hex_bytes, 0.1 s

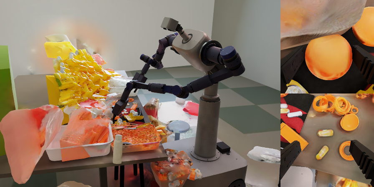R -59 737 2108, -50 83 -24, -42 0 91, 63. L -183 828 1770, -39 91 16, 37 0 93, 58. Camera 861, 0 34 94, 100 0 0

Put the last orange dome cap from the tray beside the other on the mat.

8008008008008008003847E87F08338008008006AC
